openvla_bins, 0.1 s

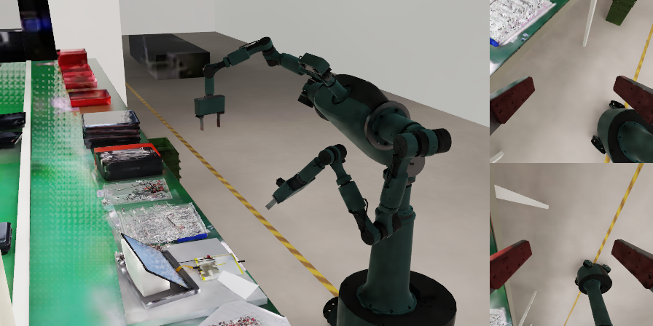R -169 -180 2577, 0 94 35, 80 -21 56, 86. L 114 138 1885, -54 56 63, 59 -28 76, 86. Base. Camera 875, 0 -94 -34

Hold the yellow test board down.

128 128 128 128 128 128 255 128 128 128 128 128 128 255 131 131 129
